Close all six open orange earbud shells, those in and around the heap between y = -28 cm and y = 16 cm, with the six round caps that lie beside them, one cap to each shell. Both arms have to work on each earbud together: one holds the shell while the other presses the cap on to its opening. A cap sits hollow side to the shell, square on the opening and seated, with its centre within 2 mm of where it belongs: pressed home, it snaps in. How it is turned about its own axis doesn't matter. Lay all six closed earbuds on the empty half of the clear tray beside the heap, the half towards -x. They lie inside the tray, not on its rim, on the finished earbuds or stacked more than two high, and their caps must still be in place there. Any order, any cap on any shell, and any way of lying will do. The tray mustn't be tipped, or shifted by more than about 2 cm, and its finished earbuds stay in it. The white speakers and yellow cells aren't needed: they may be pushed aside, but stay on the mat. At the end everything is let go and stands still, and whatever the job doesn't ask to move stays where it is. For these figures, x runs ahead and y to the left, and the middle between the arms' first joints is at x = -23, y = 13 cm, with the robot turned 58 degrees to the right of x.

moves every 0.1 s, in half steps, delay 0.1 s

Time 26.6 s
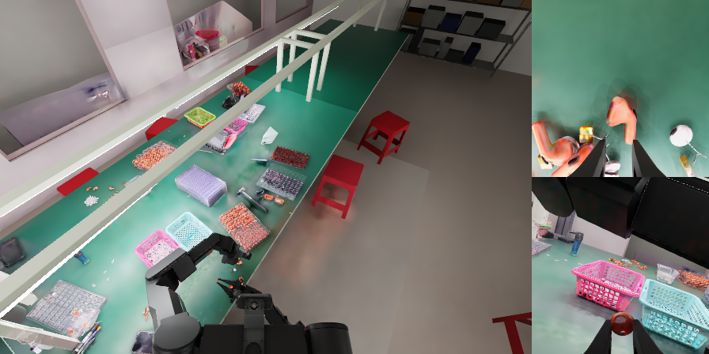C548 R449771342409477535541469586013e554782278 L464799374518598497477501403016e395735335

L505508488
L506508490
L506506492
L506506492
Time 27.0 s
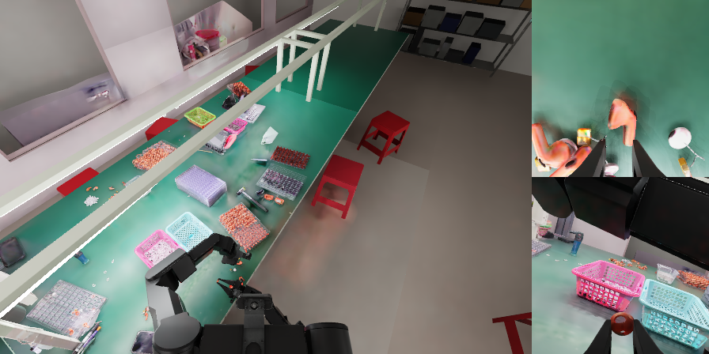C548 R449771342409477535541469586013e554782278 L464799374518598497477501403016e395735335

L506504492
L506504492
L504506494
L504506494
L504504494
L498498502
L498498502
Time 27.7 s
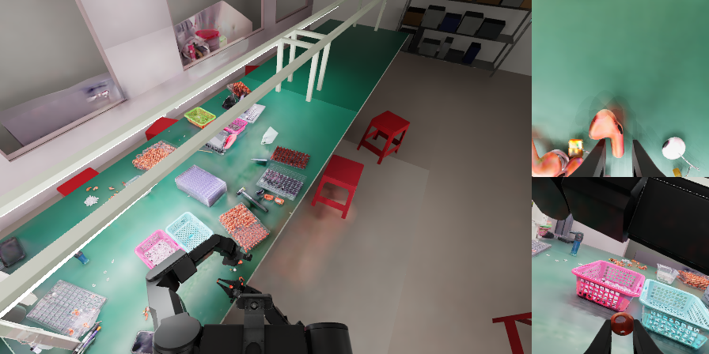C548 R449771342409477535541469586013e554782278 L465800372519598496477500403016e396736335

L498498502
L498498502
L496498502
L496498502
L498498502
L498498502
L496498502
L496498502
L498498502500500502495
L498498502500500502495
L496498504500500502493
L496498506502500502494
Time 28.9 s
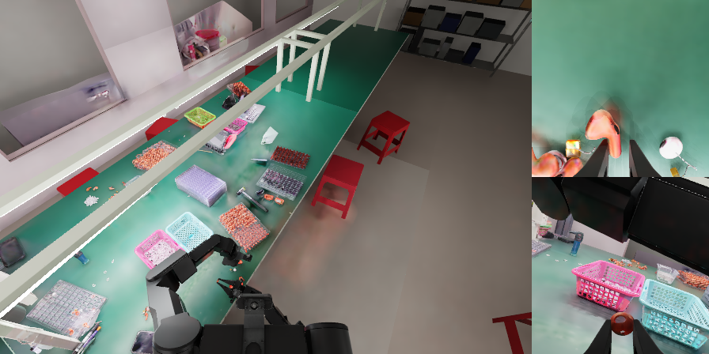C548 R449771342409477535541469586013e554782278 L465800372519598495475500403011e396736335

L496498508502498502495
L496492506502500502495
L496492504502500500495
L496494506
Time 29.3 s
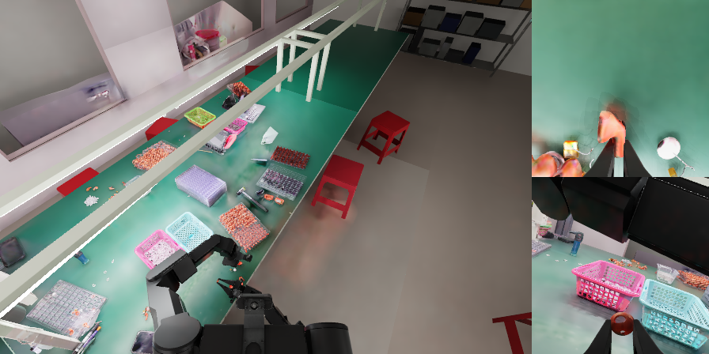C548 R449771342409477535541469586013e554782278 L465800372518598495475499403005e396736335

L492476508502498500505
L490458506
L483448513508508496500
L471446521514514493500
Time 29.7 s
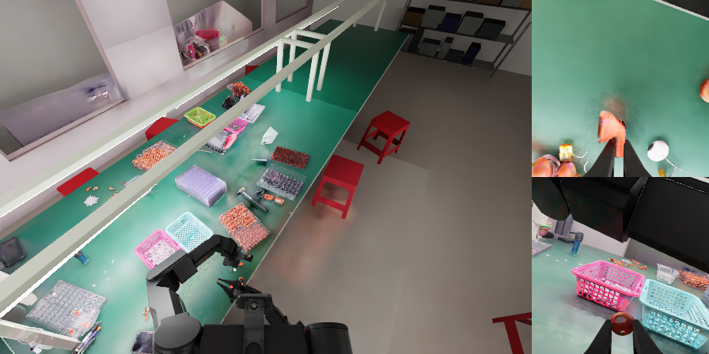C548 R449771342409477535541469586013e554782278 L467798369520598492474497403005e395736334

L458446534520516491500
L460446534521520487500
R522506509504488490500 L463450528523524483500
R545514520505476482500 L467460520523528481500
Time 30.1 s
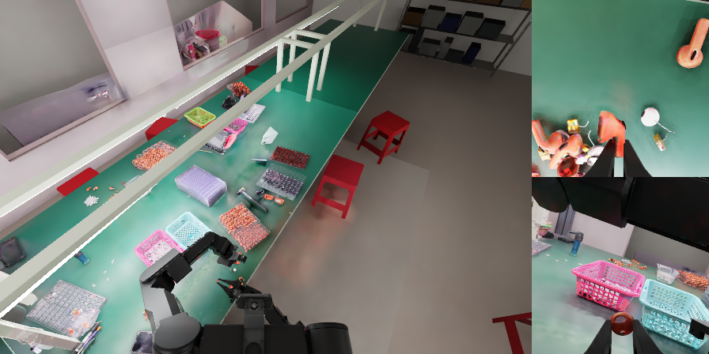C548 R448772341408478533539469587013e555781280 L462792371527596497459509409005e390734332

R568520549513470473500 L474466503521528475500e456490466
R569526563513466469500 L478472497521530475500e445460474
R562528581513462467500 L466468492525538481500
R558534589512458465500 L474464499527538481500
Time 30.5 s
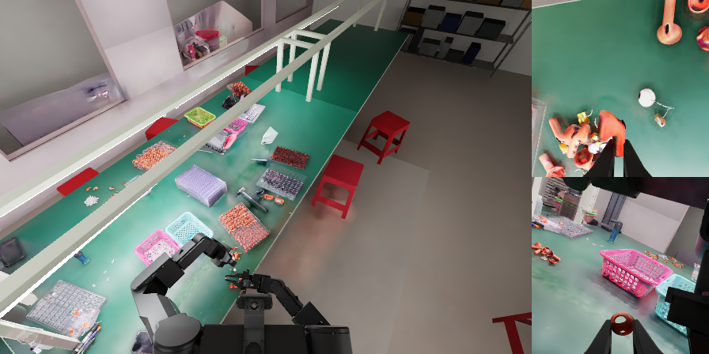C548 R457774346401490511514461591013e566777296 L460790371543590500445526420005e385734326

R552538584508462466500 L478468497527538483500
R544540578508470466500 L474478495525534485500
R535542558507476472500 L474486493519530485500
R530538551505480476500 L474486499519528487500
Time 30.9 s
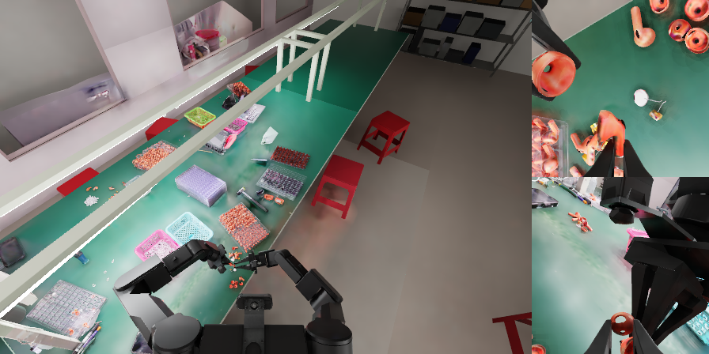C548 R465776360402508481479454586013e571760324 L458788368558581501434548443005e376724323

R511532528501490484500 L478484507520522489500
R490524510500498490500 L478486509516516491500
R480518493 L481488513514512495500
R471514485 L481492513510508498500
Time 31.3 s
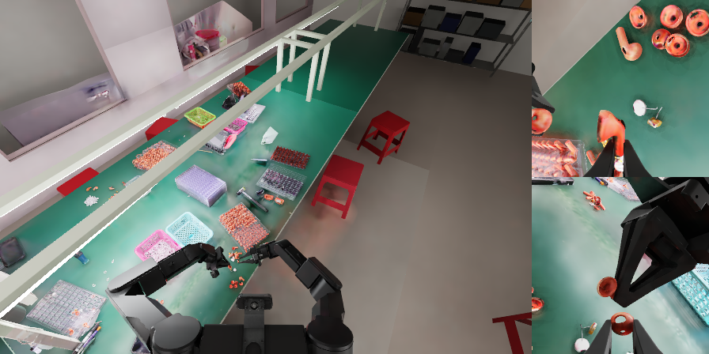C548 R468780367406519473467455583013e569751335 L458787365568573496431562463005e373721321

R475512487 L483490515506502500500
R484512491 L483490519506496504500
R490516492 L485490519506496504500
R494514492 L487488517
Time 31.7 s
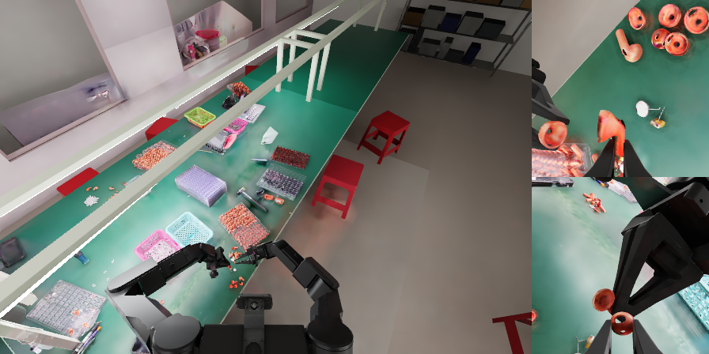C548 R465780367406519472466455582013e567752335 L458787366569572495431564467005e373721321

R494514490 L487488515
R494512490 L487488515
R494512490 L487488515
R494512490 L487490513
R496510490 L489490513
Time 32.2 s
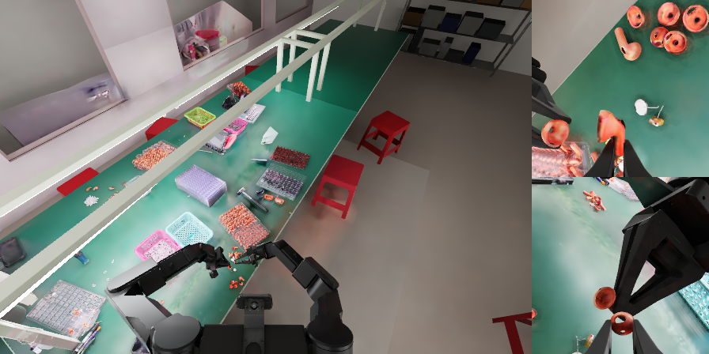C548 R464781367406520472466454582013e566752335 L457787366569572496431564466005e373721320

R498510494 L494492510
R500506498 L498496506
hold
hold
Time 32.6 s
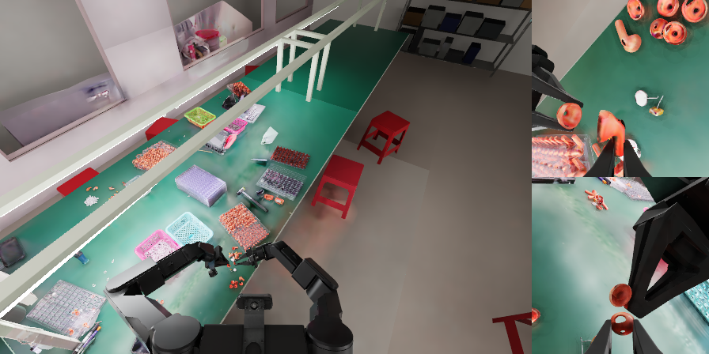C548 R464782366406520472466455583013e566753335 L456786367568573497431564467005e372720320

hold
R498494500503498488500
R496488500507494474500
R490466504511490475500
R483450513515490477500
R482452511515490477500
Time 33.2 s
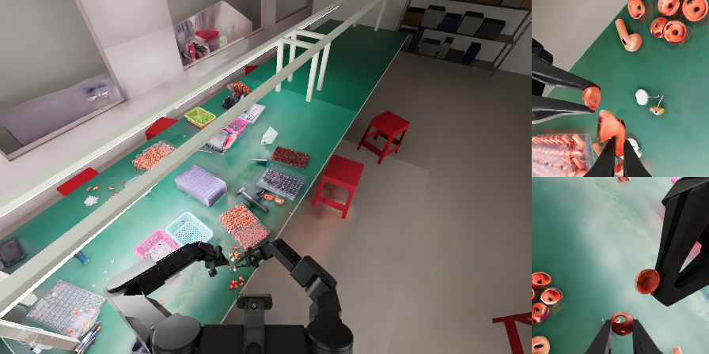C548 R465786364414540469454462580013e564751337 L456786367568573497431564467005e372720320

R486460507513490477500
R488462511513490477500
R489460515513490477500
R489464513508494490500
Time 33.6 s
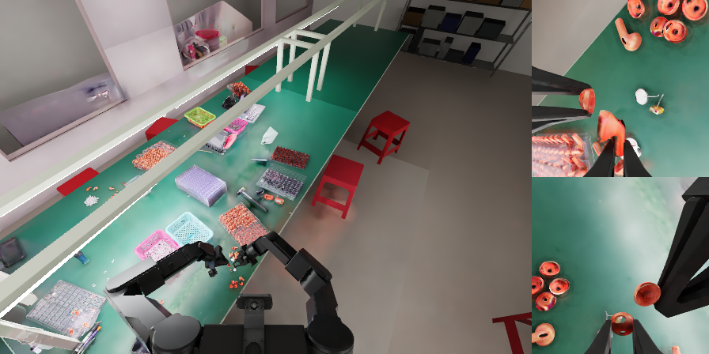C548 R464784364428561467440468573013e559746342 L456786367568573497431564467005e372720320

R489468513e499476518
R501482512e511482512
R507486512 L506498498
R509488512 L506498498
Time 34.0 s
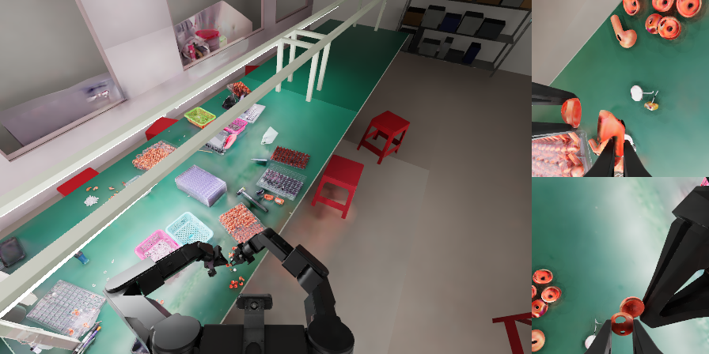C548 R461781364429562467438468572013e556744345 L455786367568574498430563466005e372720320

R507488512 L506498498
R507490512 L504498498
R506494508 L504498498
R508498502
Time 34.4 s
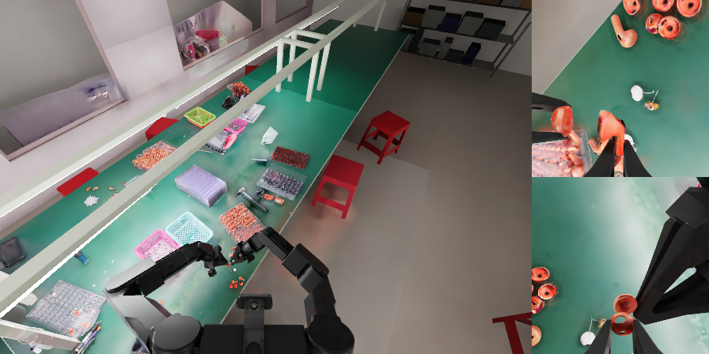C548 R461780365429563467438467571013e556743345 L455786367568573498430563466005e372720320

R506498500
R500498500
hold
hold
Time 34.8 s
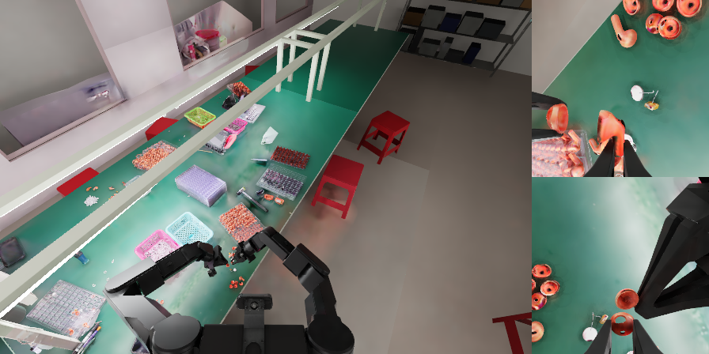C548 R462780365429562468439467572013e557743345 L455786367568573498430563466005e372720320

R498500502
R498500504
R498504504
R496506504
R494508502e503480514
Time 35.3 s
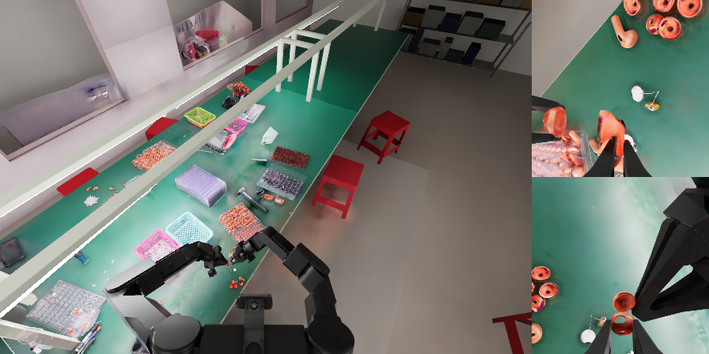C548 R461779365428562467439467572013e557742346 L455786367568573498430563467005e372720320

R492508502e501476516
R504510506
R508512510
R508512508
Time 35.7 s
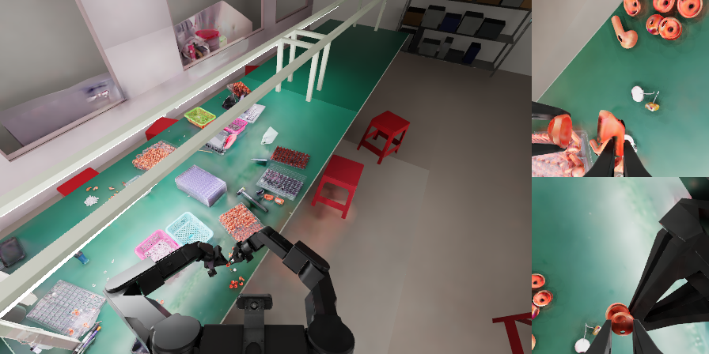C548 R459778365428561467438466571013e557739347 L455786367568573498430563467005e372720320

R508510506
R508510506
R506508506
R502504502
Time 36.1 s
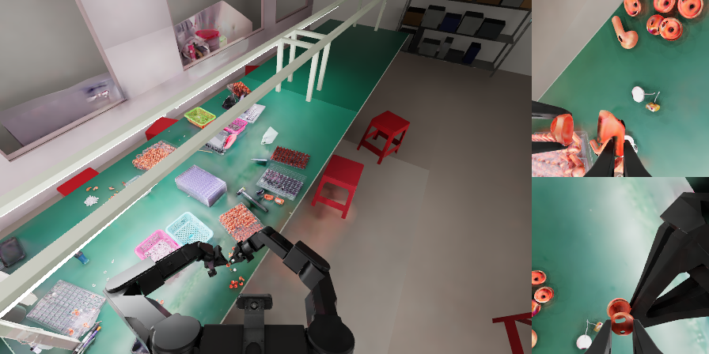C548 R460779365428561467438467571013e557739347 L455786367568573498430563467005e372720320

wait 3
R496504498
R496508496
R496510496
R496510494
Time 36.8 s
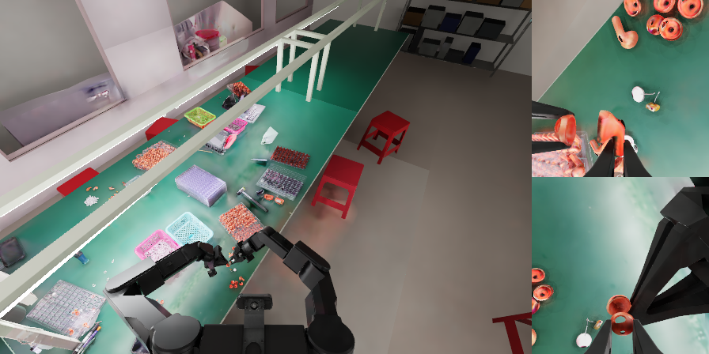C548 R460780366428562467439467572013e557739347 L455786367568573498430563467005e372720320

R494510492
R490508492e498492506
R490508490e496490506
R494506490
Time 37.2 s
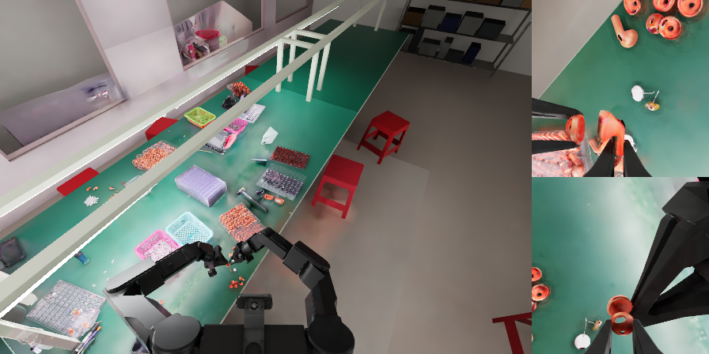C548 R459781365428562468439467572013e557739348 L455786367568574498430563467005e372720320

R494504498
R492504496
R490506492
R490508492
R490512492
R488514491
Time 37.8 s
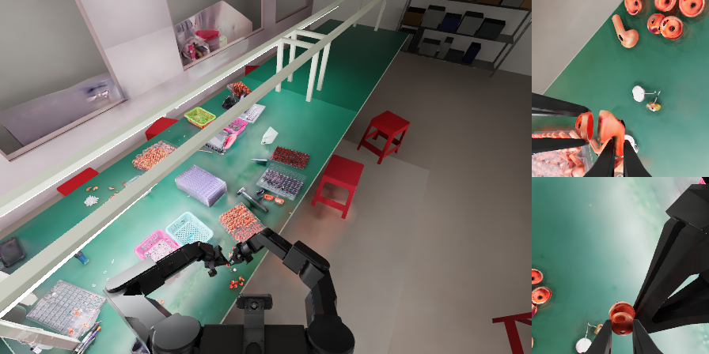C548 R459782365429562468439467572013e556738348 L456786368568574498430563467005e372720320

R488512491e494498502
R490508490e494496504
R494512490 L504498500
R496508494 L506496502
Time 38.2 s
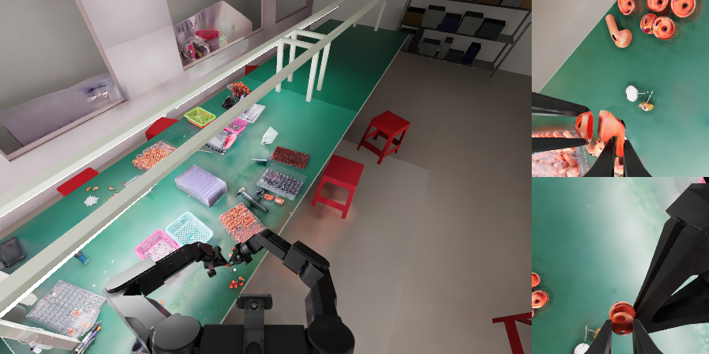C548 R458782364428562468439466572013e556738348 L455787367567574498430562466005e372720320

R496508494 L506496502
R496508494 L506496502
R496508494 L504496502
R496506494 L504496502
R496506494 L506496502
R496506494 L504496502
R496506494 L504496502
R496506494 L504496502
R496506494 L504496502
R496506494 L504496502
R496506494 L504498500
R496506494 L504498500
R496506494 L504498500
R496506494
R496506494
R500506494
R504506494
R500502500 L494504496
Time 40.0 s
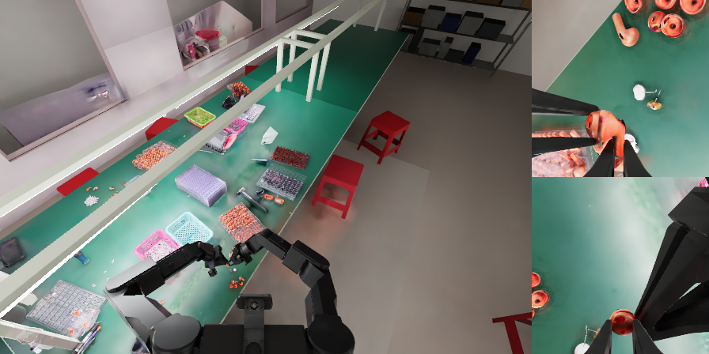C548 R458782364429562468439467572013e556737349 L456786368568574498430564467005e372720320

R494500504 L494504496
R492498498 L496504496
R492498494 L494504498
R496500494 L496504496
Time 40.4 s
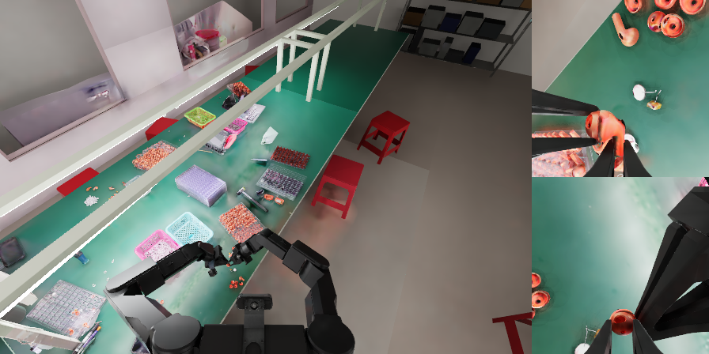C548 R458782364429562467439467572013e556737349 L456786368568574498430563467005e372720320

R500498492 L496502498
R498502494 L496502498
R494506496 L496502498
R492504494 L496502500
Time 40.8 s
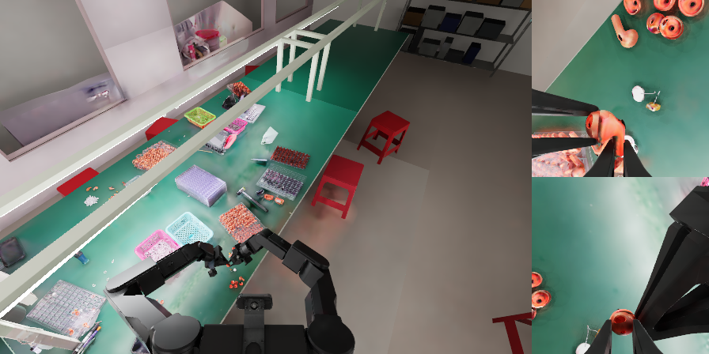C548 R458782364429563468438467571013e556737349 L456786368568574498430563467005e372720320

R496506496 L498502498
R496504496 L498502500
R496506494
R496504496
R496504496
R496504494
R496504494
R498504494
R498502496
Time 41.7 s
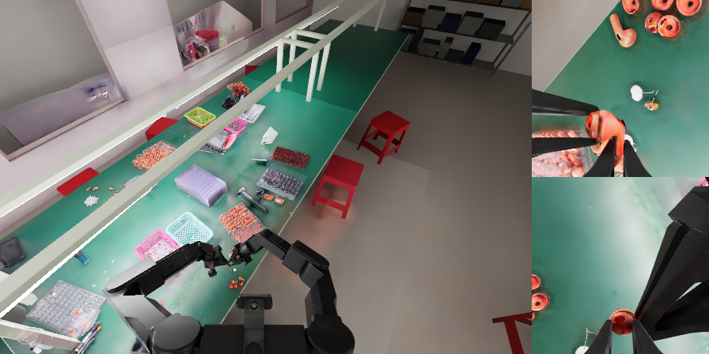C548 R457783364429562467439467572013e556737349 L455787367567574498430563467005e372720320

R498502498
hold
hold
hold
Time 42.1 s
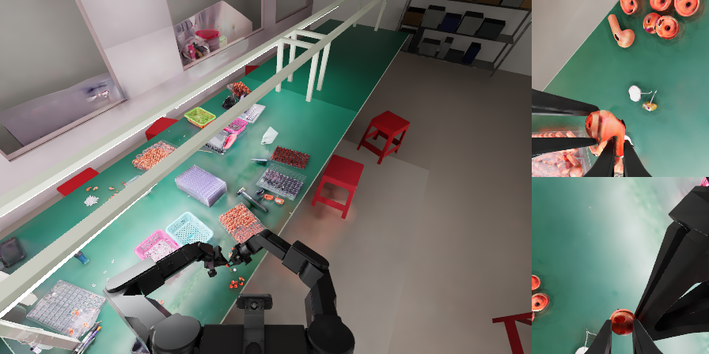C548 R457783364429562467439467572013e556738349 L455787367567574498430563467005e372720320

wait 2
R498500498500500500516
R498500498500500500516
R498498496500500502510
R498494500
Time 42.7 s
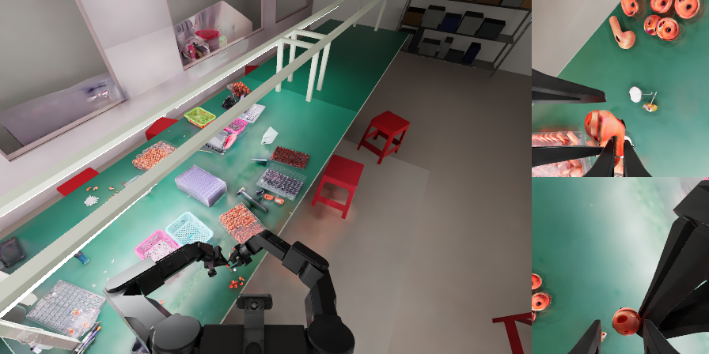C548 R457784364429563468439467572026e556738348 L455786367567574498430563467005e372720320

R498494500
R500494500
R514482507 L496506498
R529470515 L488512495
R537470510 L483510517492486502500
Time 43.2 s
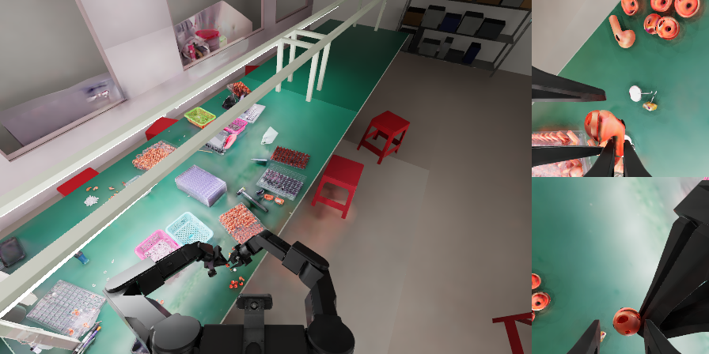C548 R457784364429563468439467572027e556738348 L455786367567574498430563467005e372720320

R540476502 L474514539482468507500
R544478500 L475512573478454507500
R542480492 L475504599480446509500
R526484489e532486499 L489496605478440509500
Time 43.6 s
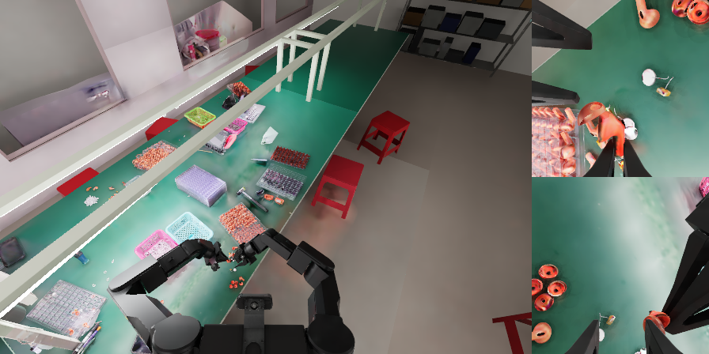C548 R463780363429563468439467571028e561738347 L454786375567574504438558447005e375722323

R519490485e528490499 L502498594472440507500
R525500485 L520502581472440505500
R523496485 L524504577472438505500
R510496494 L535510562470440501500
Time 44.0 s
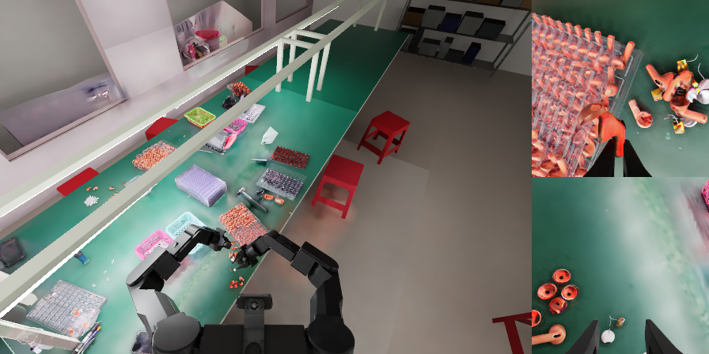C548 R465779360429563469439466571028e565737347 L458781394558579519466545417005e385729330

R498500504 L538532548466440502500
R489498515 L546542538464440502500
R483498519 L548540536464440504500
R484494511 L553540532464442504500
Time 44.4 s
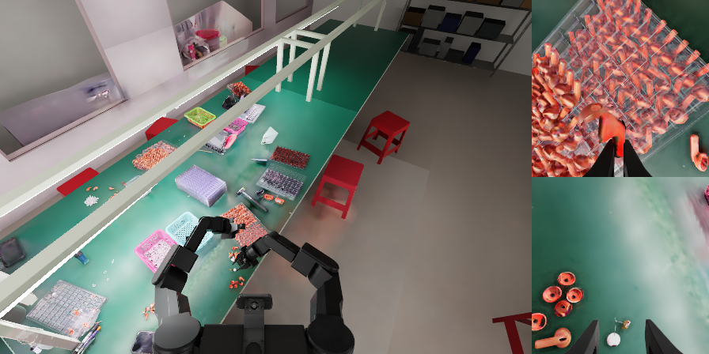C548 R464779360428562468439467572028e565738346 L467779408546584528506528404005e401740336

R494496510e495480514 L561540525464442504500
R505496512e503478512 L563538521466448504500
R513496513 L565534517470454501500
R509490514 L551532516474460503500
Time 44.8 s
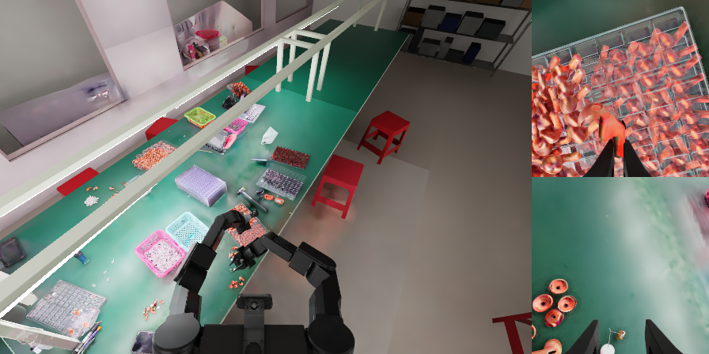C548 R462780359429562467439467571028e562737348 L480782415533591526545509411005e418745341

R509490512 L541522518478466505500
R507492512 L519530513486480505500
R506498508 L502542502494494504500
R506502504 L484554493494498506500
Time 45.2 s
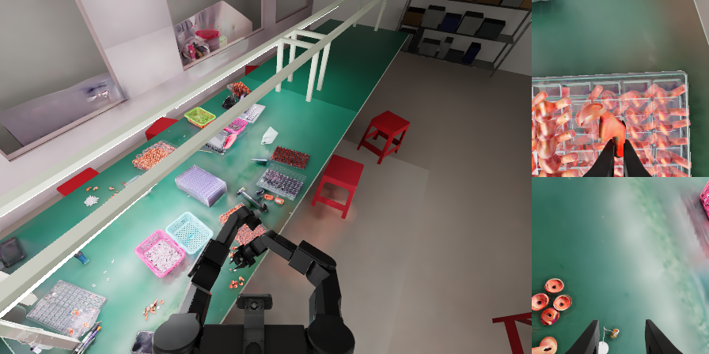C548 R462778360428562468439466571028e562736348 L490783419530593523561500421005e430744344

R506502504 L479554489492498506500
R506502504 L481550489494498506500
R504500504 L483548487494500506500
L483542485494500506500e488498499
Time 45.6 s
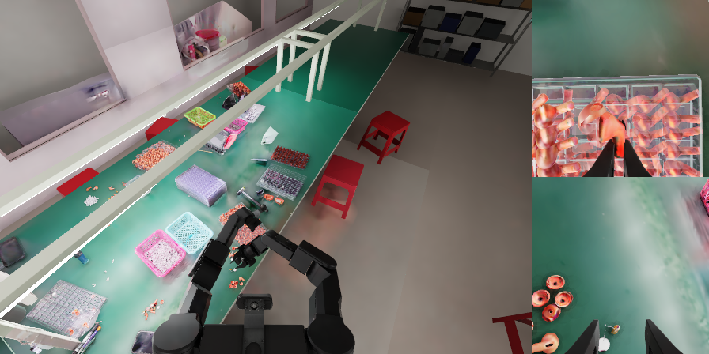C548 R463779361428562468439466572028e563736348 L489786420530592524563500422005e431744344

L481540485494500506500e488498499
L479534487494502508500
L476528491494500506500
L476528491494500506500
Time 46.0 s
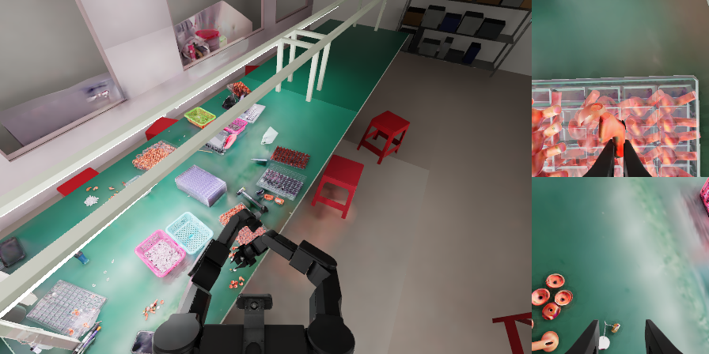C548 R463779361428562468439466572028e563735348 L490788419530593523562499422005e431744344

L476526493496500506500
L482522493
L490516492
L500508494
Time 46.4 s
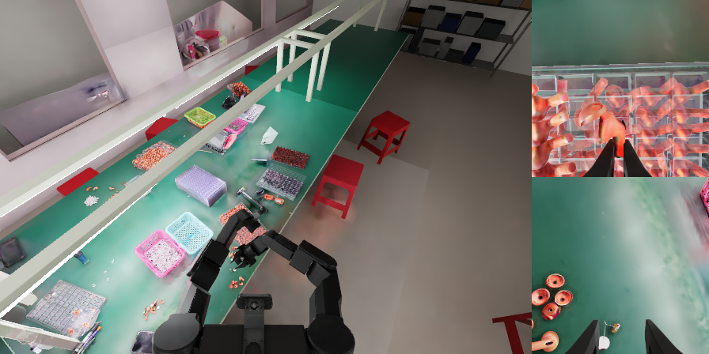C548 R463779361428562468439466572028e563735348 L488790419528594522563500422005e430744344

L500508496
L500506496
L500506496
L502504498
L502504496
L502504496
hold
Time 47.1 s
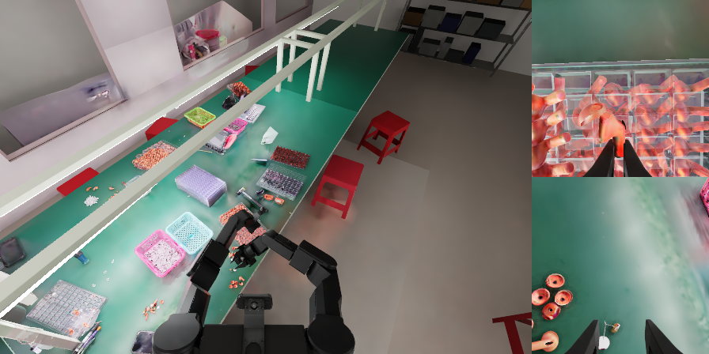C548 R463779361428562468439466572028e563735348 L487791419527594522562500422005e429744344

hold
L500496502
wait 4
L498494498
L496492492
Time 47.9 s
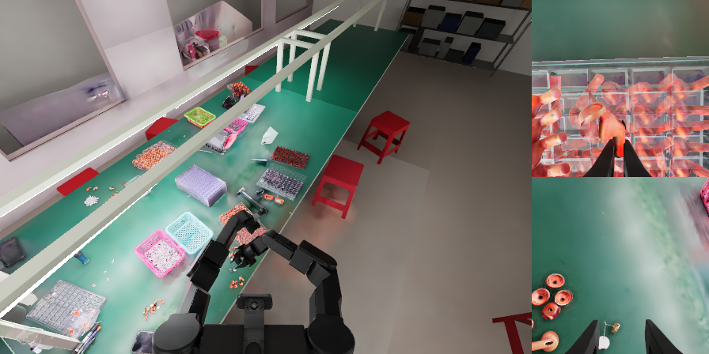C548 R463779361428562468439466572028e563735348 L487792418527594521562499422005e429744344

L491492486
L491494482
L491490476
L491480474
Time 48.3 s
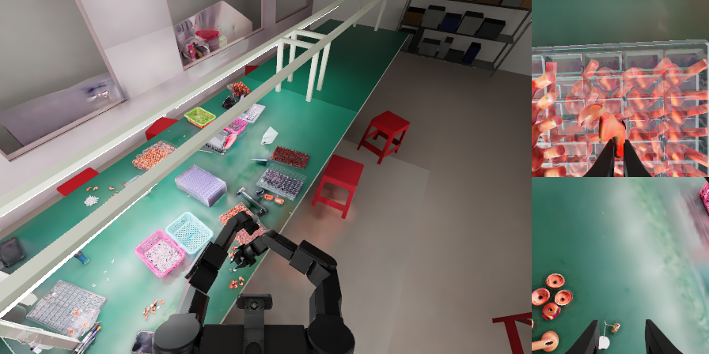C548 R463779361428562468439466572028e563735348 L486791416526594521561501421005e428746342

L493464478
L493454482e470498493
L496450490e470486503
L490452496
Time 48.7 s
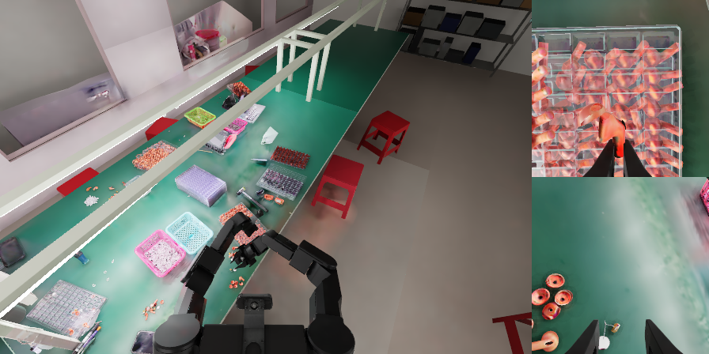C548 R463779361428562468439466572028e563735348 L484786411527594519563498422005e423748339

L500462502
L508470508
L504478510
L504480510
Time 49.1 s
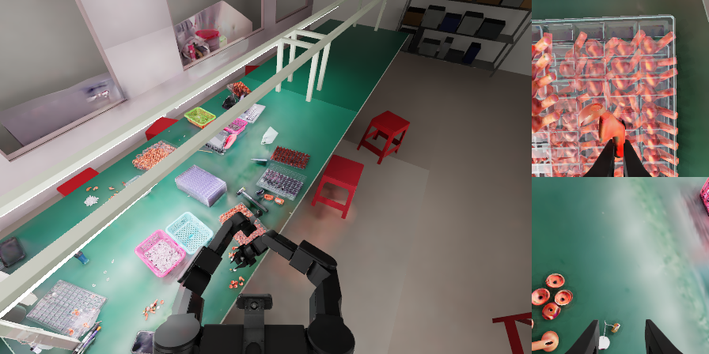C548 R463779361428562468439466572028e563735348 L483783409526594520562499422005e421748339

L504482510
L502484508
L502492502
hold
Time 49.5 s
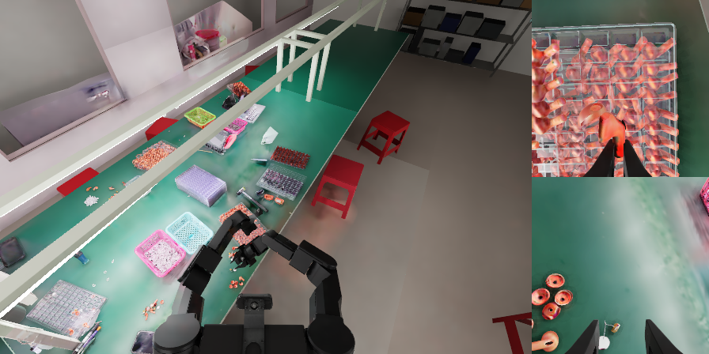C548 R463779361428562468439466572028e563735348 L483781410527594521562500421005e421747340

hold
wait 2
R522502505494502502500 L473496483508506502500
R545506512488506507500 L446492464518514505500
R565516525482512507500 L409498438528524509500
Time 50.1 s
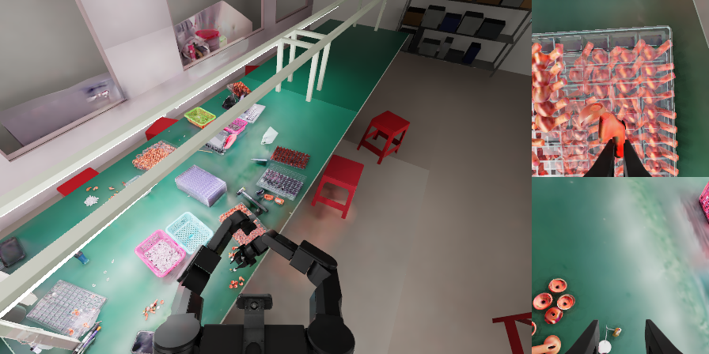C548 R464778360427559466439467572028e564735348 L482778410527593525559504420005e417747338

R569522527478514509500 L390514417533530511500e358504414
R549524524474516511500 L396516407541534514500e353494399
R533528519472516511500 L401514400549540520500
R507532512469516513500 L439528391547546514500
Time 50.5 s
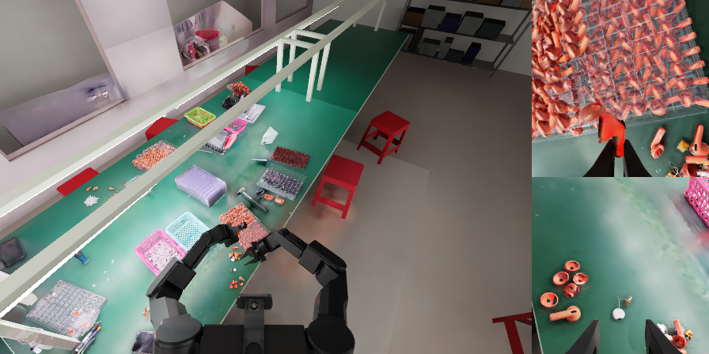C548 R474779366420548463447474581028e572735346 L462776398529585545541532414005e393746323

R488530511469516513500 L457542388545546514500
R470522505471516515500 L469548395541542514500
R452516494475512515500 L479552399539540514500
R451512484482504511500 L492550412531534511500
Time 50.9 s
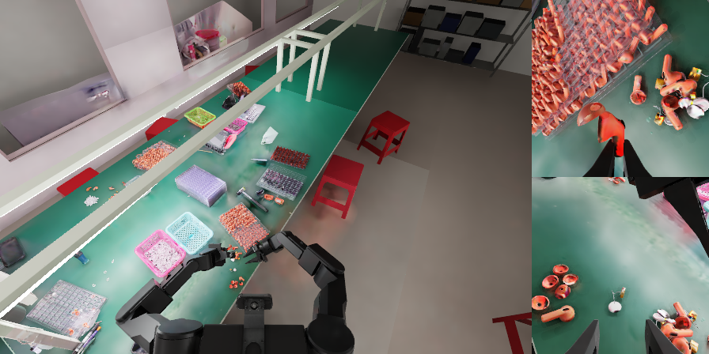C548 R476783369413536465458485589028e570738345 L453781383537569562513562423005e376744304

R461514484490502506500 L494552420520528509500
R469510485494502504500 L495542442518522509500
R471510481494500504500 L494540448512516507500
R471508481 L496534460508512506500
